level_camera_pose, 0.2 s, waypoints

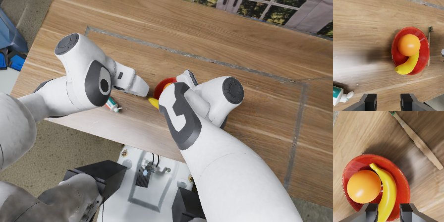R 80 739 162, -31 95 11, 44 24 -87, 24. L -128 686 188, 36 92 -15, 87 -38 -30, 27. Camera 865, 0 99 17, 100 0 0
R520685290469595511544524413024 L468672297536592485587462470027

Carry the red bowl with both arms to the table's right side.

R525686289462592513563536431025 L476682306544589484583453471021
